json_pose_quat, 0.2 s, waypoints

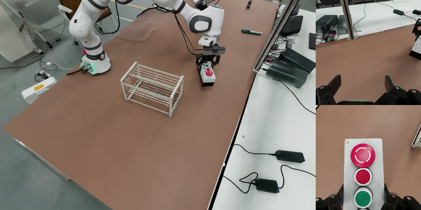R 700 -294 105, 13 -22 -97, -84 -55 1, 72. L 595 40 191, 72 -28 -64, -36 -93 0, 88. Camera 855 -1143 844, -31 50 -81, 87 50 -2
{"right": {"position": [0.700, -0.294, 0.105], "rotation": [0.064, 0.872, -0.472, 0.111], "gripper": 0.072}, "left": {"position": [0.595, 0.040, 0.191], "rotation": [0.080, 0.890, -0.166, 0.417], "gripper": 0.088}}

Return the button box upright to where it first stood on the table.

{"right": {"position": [0.691, -0.344, 0.107], "rotation": [0.072, 0.819, -0.558, 0.107], "gripper": 0.032}}
